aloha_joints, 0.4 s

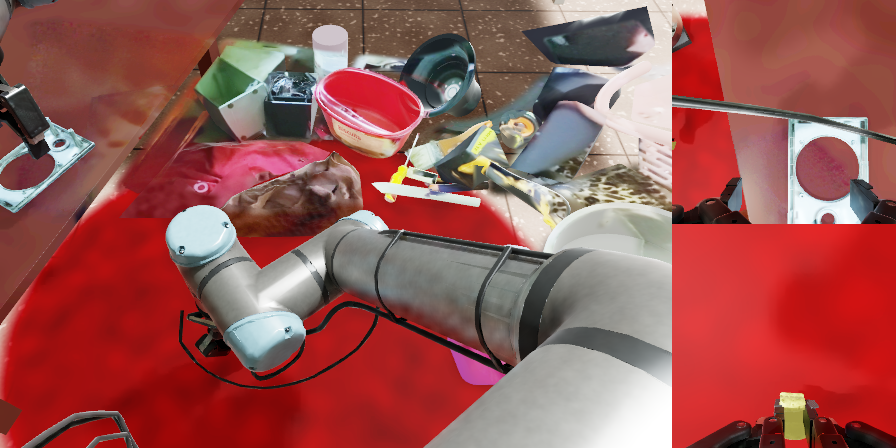R joints 128 -75 118 -133 -90 -9, 308 162 60, 0 0 -100, -74 67 0, 19. L joints 94 -92 87 -82 -88 33, 448 427 368, -6 3 -100, 47 88 0, 88. Camera -4 -1 820, 59 2 -81, 2 -100 0
[1.646, -1.604, 1.518, -1.426, -1.539, 0.572, 1.00, 2.239, -1.308, 2.058, -2.320, -1.574, -0.161, 0.21]

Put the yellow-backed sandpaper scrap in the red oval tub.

[1.646, -1.604, 1.518, -1.426, -1.539, 0.572, 1.00, 2.170, -1.236, 1.909, -2.264, -1.567, -0.086, 0.00]
